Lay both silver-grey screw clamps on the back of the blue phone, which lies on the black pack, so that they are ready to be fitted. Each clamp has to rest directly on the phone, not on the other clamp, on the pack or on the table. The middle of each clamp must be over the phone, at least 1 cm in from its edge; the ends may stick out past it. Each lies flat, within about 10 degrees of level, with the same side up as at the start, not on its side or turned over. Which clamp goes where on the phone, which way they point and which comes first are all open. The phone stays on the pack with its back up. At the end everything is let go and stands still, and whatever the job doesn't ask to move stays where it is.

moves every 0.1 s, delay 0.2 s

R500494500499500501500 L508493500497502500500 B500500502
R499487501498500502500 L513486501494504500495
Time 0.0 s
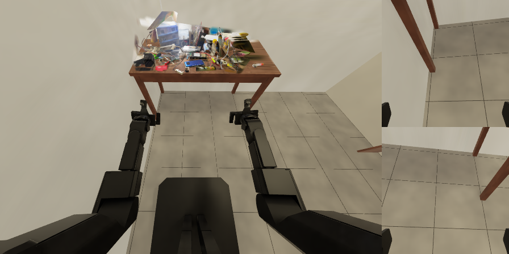C559 R573632357506554584599488501099e581609239 L437632353489553584599515503099e434609236

R499471503498500503500 L527465505491509500486
R500460504498500503500 L538451510489513501488
R503444508499501503500 L544435515490515501484
R505436509498501504500 L546435512487516501489
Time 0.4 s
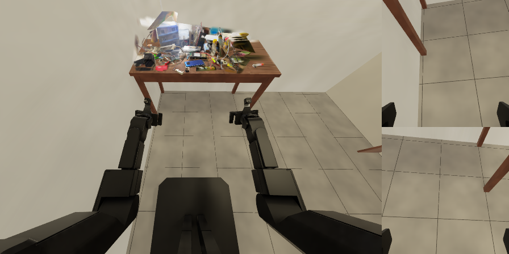C559 R572630355504561579600490502099e581609240 L445630351497568573599513492087e434608240

R505434509498500504500 L547435512486516500483
R506436508498501503500 L549437512486515500489
R505447506499501502500 L548445511488514499486
R504454506501500502500 L538455509489514503492
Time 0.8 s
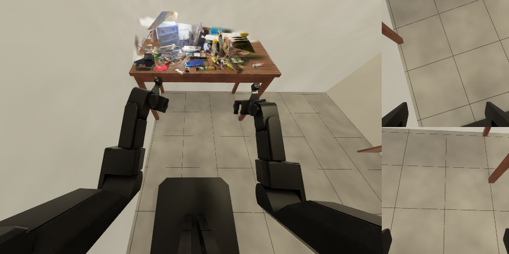C559 R571612355501569572600497502099e582608247 L463608353512585551594506468065e431601261

R505468504500500502500 L503474506492508511493e435409563
R506475504 L502480507496506509500
R505483503 L507494501497503503500
R504489502 L500503502e498490506
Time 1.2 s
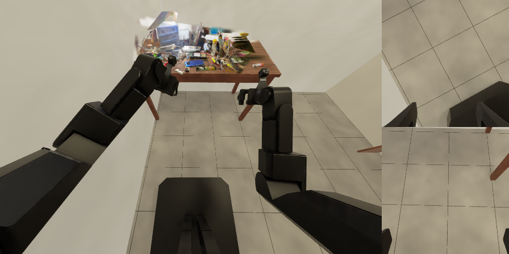C559 R571600356498572570600500503099e582606255 L478591355521591536588499452051e413575287

R505492502 L498503503e497493503
R504492502 L496499505
R504492502 L494499506
R504492502 L494499505
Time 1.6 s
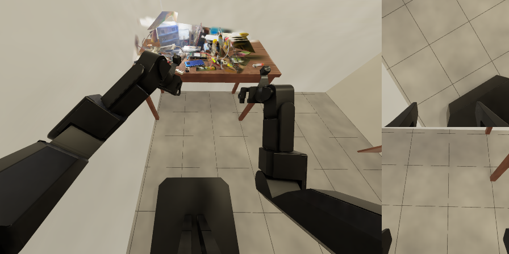C559 R571598356498572570600500503099e583605256 L481591354521592533586499449051e412571291

R504493502 L493499505
R504492502 L494500505
R504493502 L494500505
R503493502 L494499505
R503494502 L494499505
R503494502 L494499505
R503494502 L494499505
R503494502 L493499505
R503494502 L494500504
R502495502 L496501503
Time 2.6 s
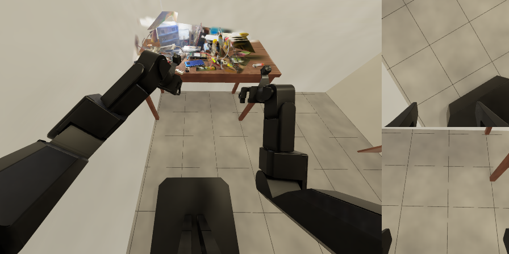C559 R572598356498571570600500503099e583605256 L480591354520592533587499450051e412570291

R500497501 L497501502
L497500502
L498500502
L498500502
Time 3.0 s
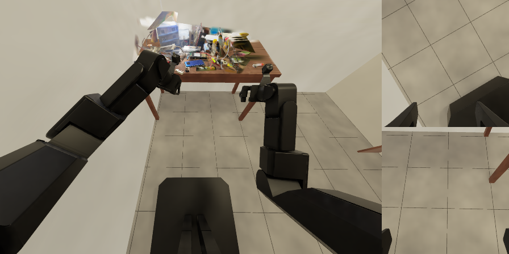C559 R572596357499571571600500502099e583605256 L480591355520592534587500450051e412570291

L498500502
L498500502
L498500502
L498500501
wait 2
B505499500
B510498500
B515497500
B519497500
B520496500
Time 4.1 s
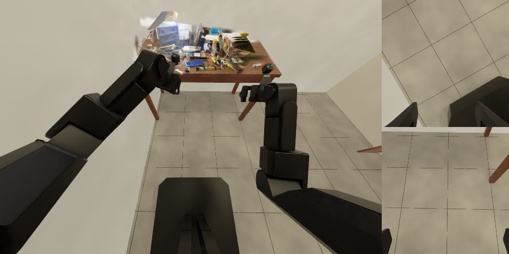C559 R572596357499571571600500502099e583605256 L479591355519592534587500451051e412570291

B520496500
B520495500
B520495500
B520495500
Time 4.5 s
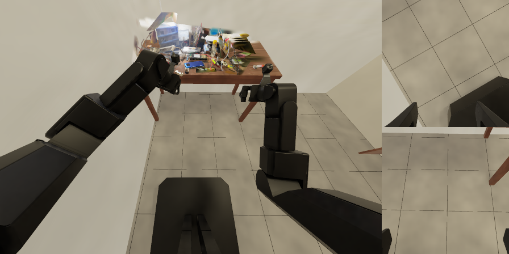C559 R572596357499571571600500502099e583605256 L479591355519592534587500451051e412570291

B520495500
B520495500
B520496500
B520496500
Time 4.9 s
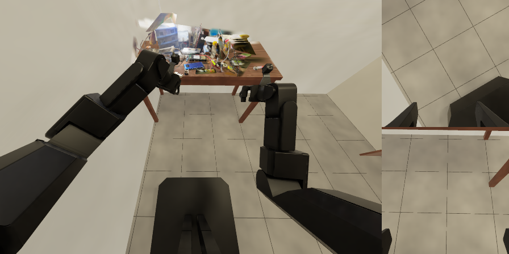C559 R572596357499571571600500502099e583605256 L479591355519592534587500451051e412570291

B520496500
B520495500
B521495500
B521495500
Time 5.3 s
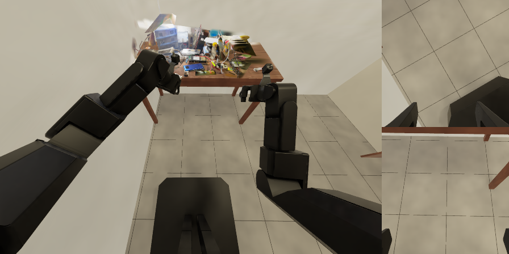C559 R572596357499571571600500502099e583605256 L479591355519592534587500451051e412570291

B521495500
B520495500
B520495500
B520495500
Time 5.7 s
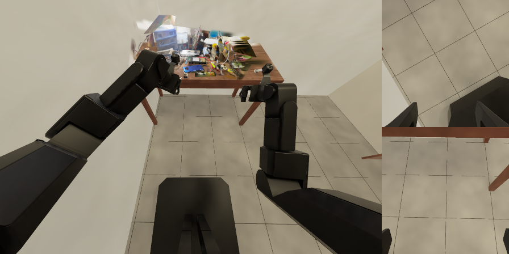C559 R572596357499571571600500502099e583605256 L479591355519592534587500451051e412570291

B520496500
B520496500
B520496500
B520495500
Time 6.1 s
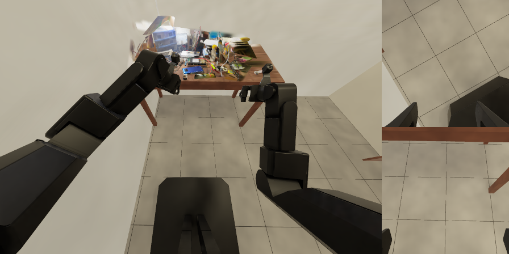C559 R572596357499571571600500502099e583605256 L479591355519592534587500451051e412570291

B520495500
B520495500
B520495500
B520495500
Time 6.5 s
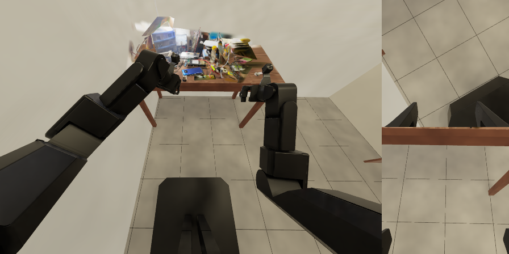C559 R572596357499571571600500502099e583605256 L479591355519592534587500451051e412570291

B520495500
B520495500
B520496500
B520496500
